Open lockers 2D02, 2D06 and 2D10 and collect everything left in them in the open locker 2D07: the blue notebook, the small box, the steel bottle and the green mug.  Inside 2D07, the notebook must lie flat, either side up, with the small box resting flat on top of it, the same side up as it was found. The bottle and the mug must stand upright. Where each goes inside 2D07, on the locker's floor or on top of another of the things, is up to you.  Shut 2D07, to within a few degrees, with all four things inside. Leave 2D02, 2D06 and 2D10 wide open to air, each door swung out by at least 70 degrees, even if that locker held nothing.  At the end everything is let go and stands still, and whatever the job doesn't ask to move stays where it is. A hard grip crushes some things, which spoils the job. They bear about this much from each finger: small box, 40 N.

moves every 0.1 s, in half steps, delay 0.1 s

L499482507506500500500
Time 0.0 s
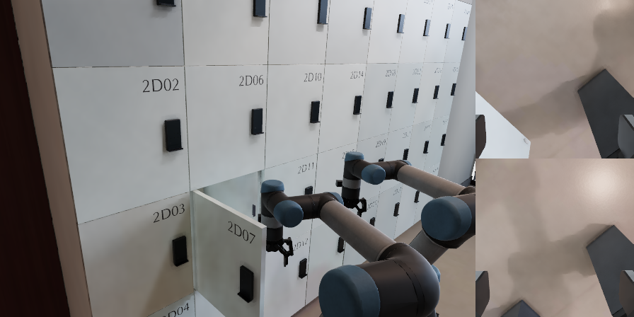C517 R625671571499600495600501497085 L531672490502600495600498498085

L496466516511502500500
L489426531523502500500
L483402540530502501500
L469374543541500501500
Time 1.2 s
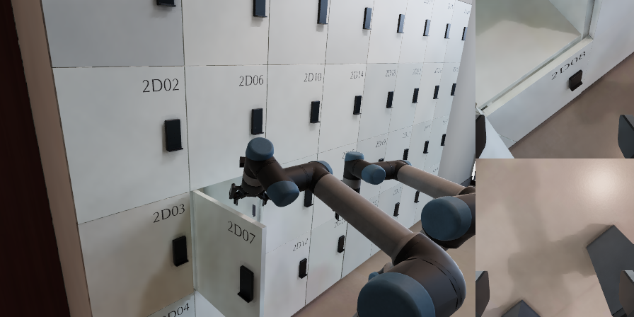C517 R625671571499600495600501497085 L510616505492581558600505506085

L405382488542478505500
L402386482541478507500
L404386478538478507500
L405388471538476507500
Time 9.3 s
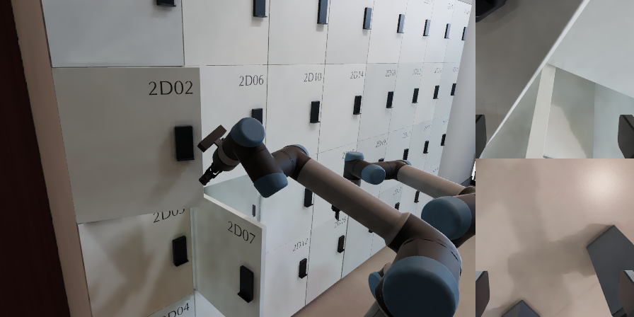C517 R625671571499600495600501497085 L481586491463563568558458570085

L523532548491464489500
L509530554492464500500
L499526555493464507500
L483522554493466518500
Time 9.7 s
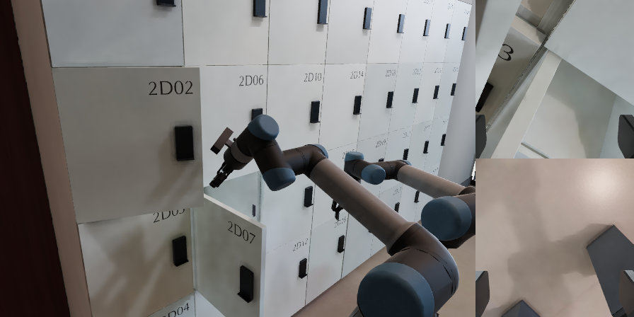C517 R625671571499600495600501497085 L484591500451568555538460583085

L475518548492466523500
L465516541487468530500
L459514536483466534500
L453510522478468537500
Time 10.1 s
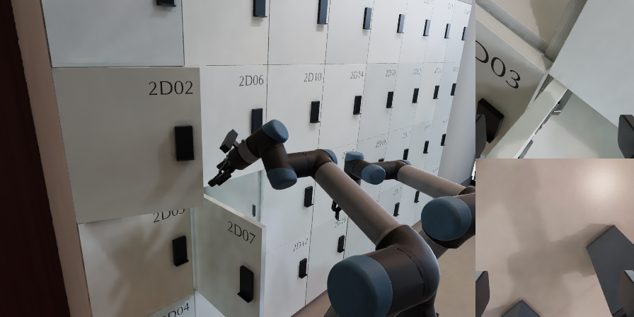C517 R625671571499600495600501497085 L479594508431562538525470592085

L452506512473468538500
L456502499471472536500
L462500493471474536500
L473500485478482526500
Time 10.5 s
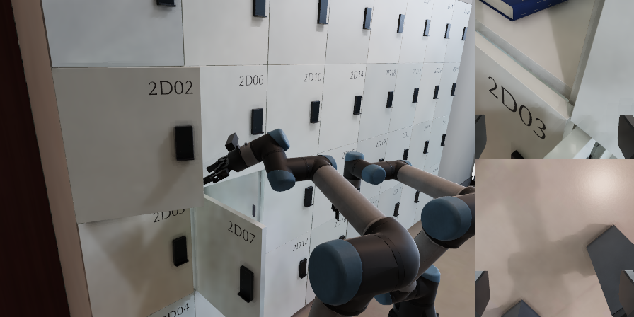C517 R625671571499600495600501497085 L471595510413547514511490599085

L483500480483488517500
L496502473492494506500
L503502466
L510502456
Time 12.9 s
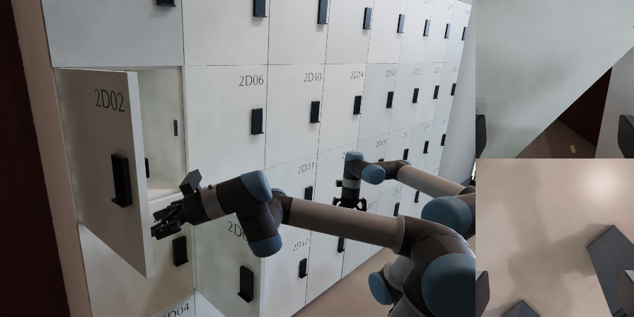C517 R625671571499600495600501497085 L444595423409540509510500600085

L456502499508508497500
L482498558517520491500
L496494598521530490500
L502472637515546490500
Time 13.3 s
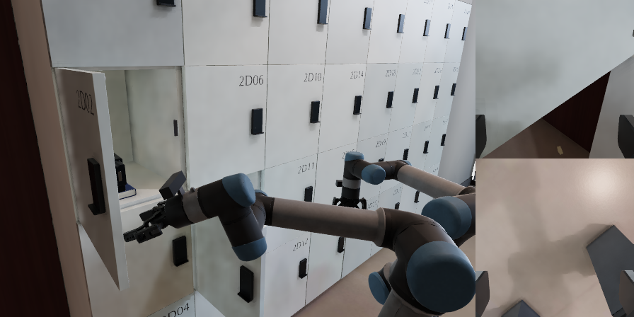C517 R625671571499600495600501497085 L437595426411541519517493598085

L497456643506552494500
L490438644494560503500
L488434643490562507500
L488434632489560511500
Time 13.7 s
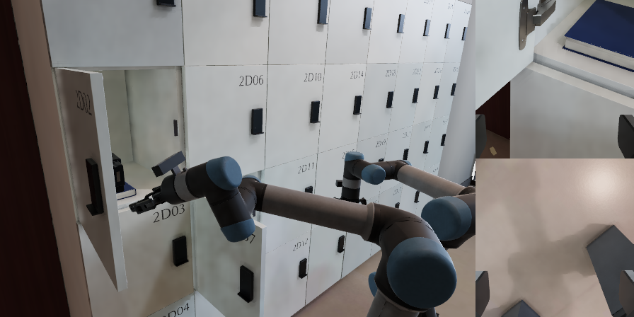C517 R625671571499600495600501497085 L436587451423543548548489587085

L489436625490556513500
L491452592493542510500
L493464569494532509500
L497486534497516503500
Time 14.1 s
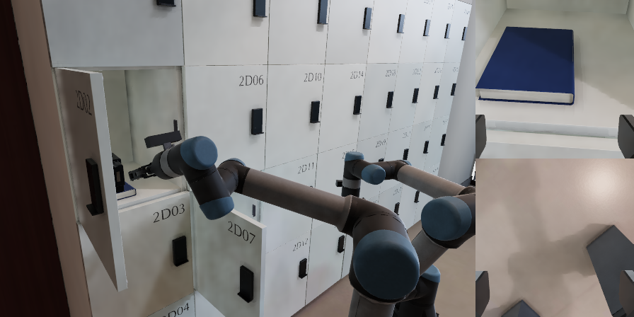C517 R625671571499600495600501497085 L434577471439541568574498568085

L500494517499506501500
hold
hold
hold
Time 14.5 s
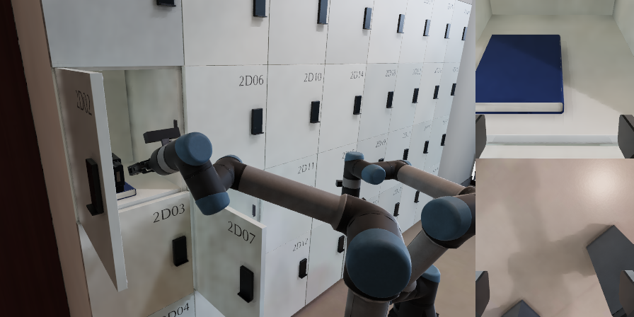C517 R625671571499600495600501497085 L434575474441541570576500565085

hold
L485506513499498499460
L470512524497496497460
L437526547496490493460
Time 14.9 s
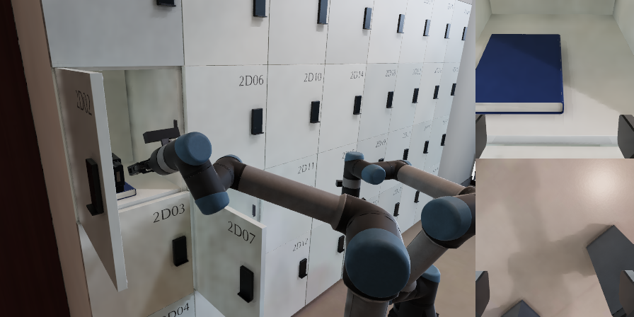C517 R625671571499600495600501497085 L432576475441542569576500565077

L417536564494486492460
L393544580493482490460
L387548586491480492460
L382550588493478493465
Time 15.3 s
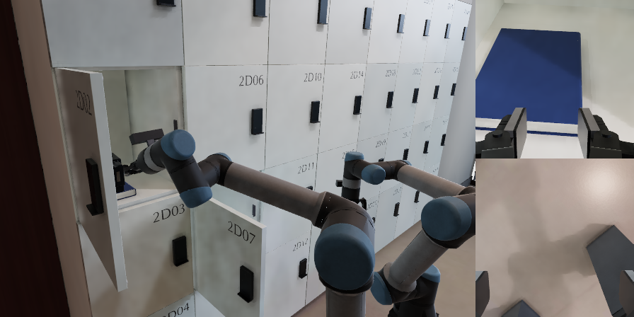C517 R625671571499600495600501497085 L417582487437547562570499571027

L383550590493476493480
L390548583494476494495
L397544578496476496500
L424540557497484497500
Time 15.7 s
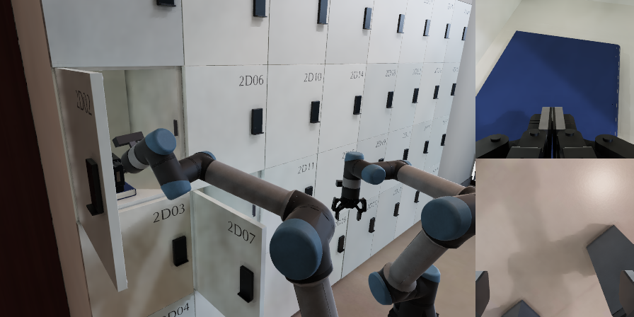C517 R625671571499600495600501497085 L397591502431552551559499581001

L447536543499488499500
L472532523
L483530517
L493518507
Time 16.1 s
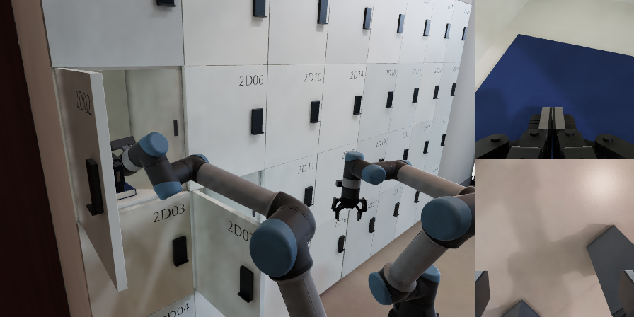C517 R625671571499600495600501497085 L388597509428553545553500585001

L496510504
L497504503
L497504503
L499504501
L499504501
hold
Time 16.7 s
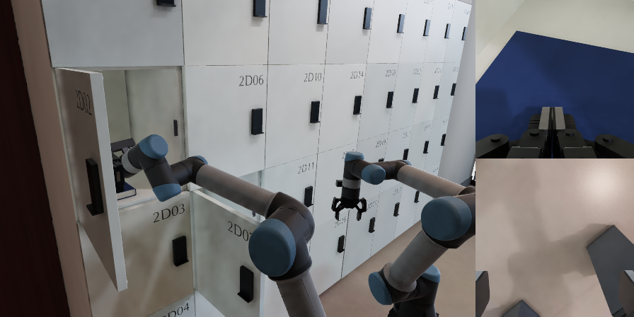C517 R625671571499600495600501497085 L387598510428553545553500585001

hold
L500504500
L500506500
L500506500
L500504500
L500504500
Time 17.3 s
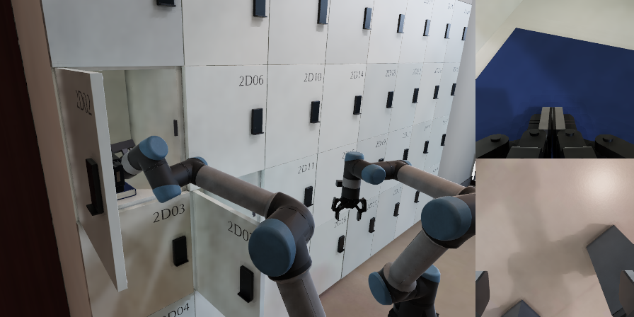C517 R625671571499600495600501497085 L387599510428553545553500585001

L500504500
L500504500
L501506499
L501506499
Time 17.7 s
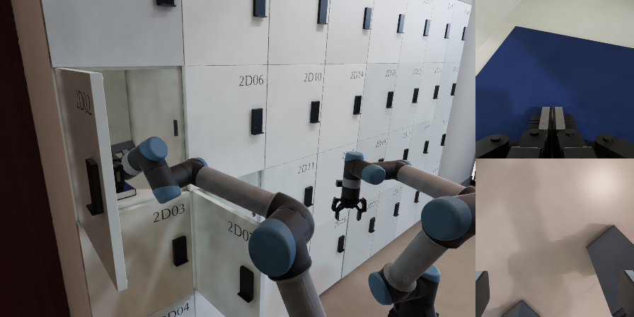C517 R625671571499600495600501497085 L387600510428553545553500585001

L500500500
hold
hold
hold
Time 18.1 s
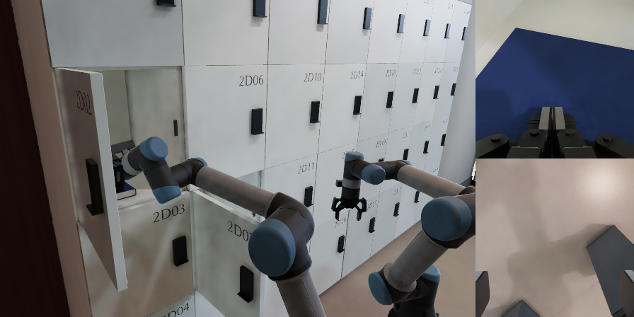C517 R625671571499600495600501497085 L387600510428553545553500585001

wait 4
L501502499
L501504499
L504504499
L507504496
L510504493
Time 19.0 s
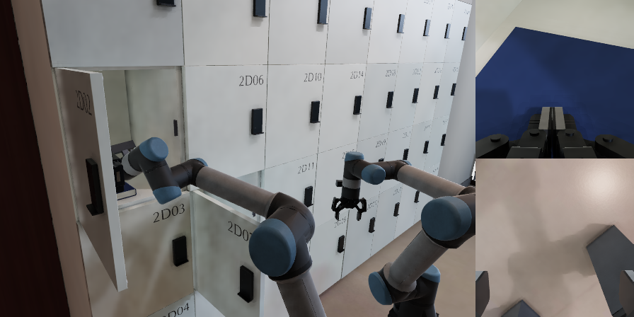C517 R625671571499600495600501497085 L387600510428553545553500585001

L513504490
L518504487
L521504484
L523504483
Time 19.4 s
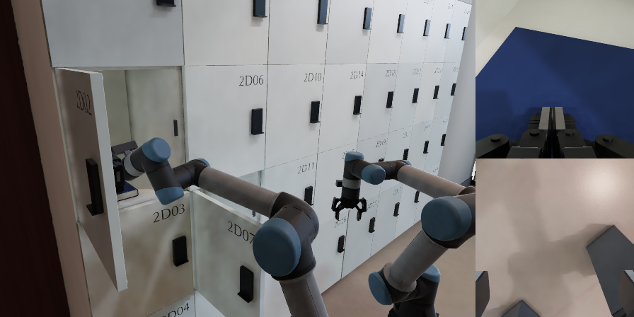C517 R625671571499600495600501497085 L390600509428553545553500585001

L524504481
L527504481
L527504479
L525504480
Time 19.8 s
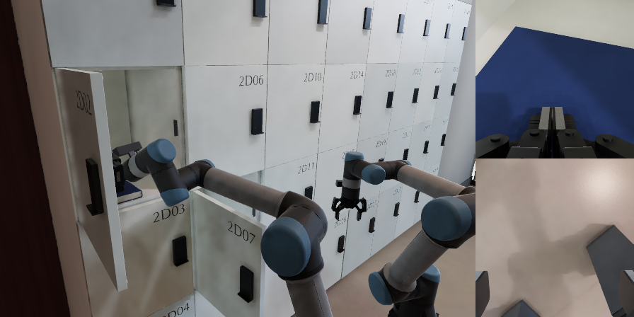C517 R625671571499600495600501497085 L394600506428553545553499585001

L525506480
L525506480
L525506480
L525506480
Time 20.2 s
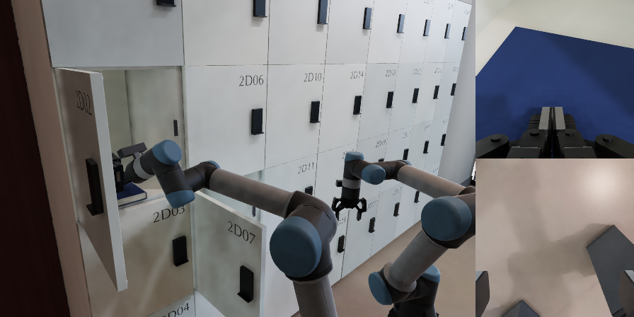C517 R625671571499600495600501497085 L399600503428552545553499585001

L525506480
L525506480
L525506480
L527506479
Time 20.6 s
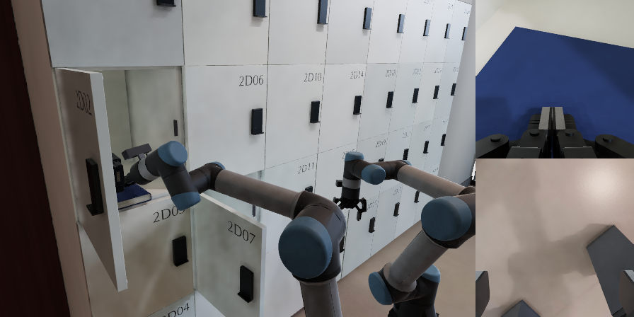C517 R625671571499600495600501497085 L403600500428552545553499585001

L527506479
L527506479
L525506480
L525506480
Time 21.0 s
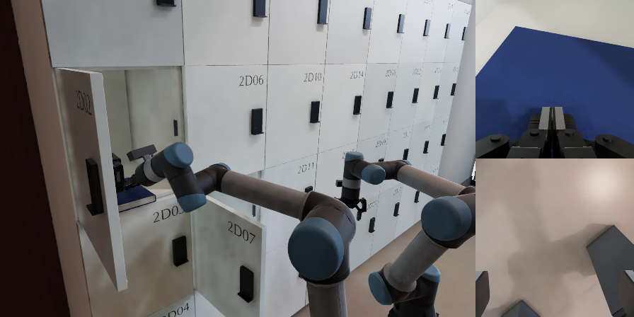C517 R625671571499600495600501497085 L408600497428552545553499585001

L524506479
L525506477
L527506479
L517506486
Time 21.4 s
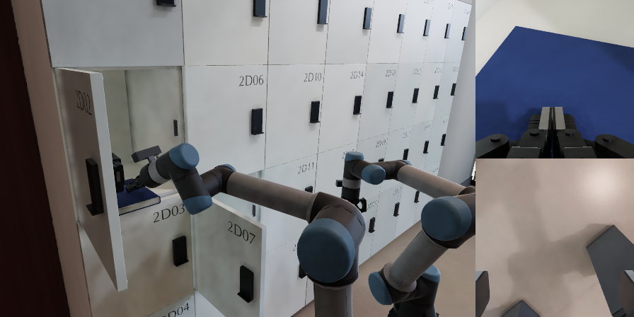C517 R625671571499600495600501497085 L413600494428552545553499585001

L508506491
L500506497
L500506497
L500506497
L500506497
L500506497
L500504497
L503492491501498499499
L506480489
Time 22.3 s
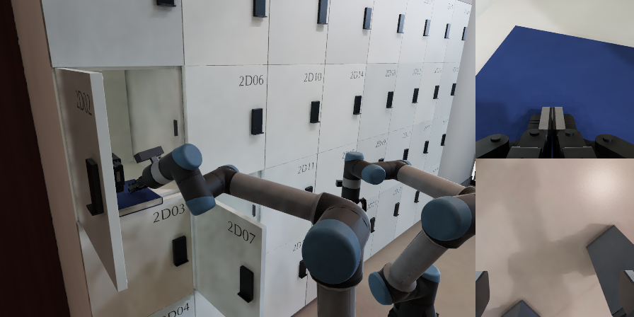C517 R625671571499600495600501497085 L414600493428553545553499585001

L521472470514492489540
L534468455524486481540
L546470439539478471540
L549474436542474469540
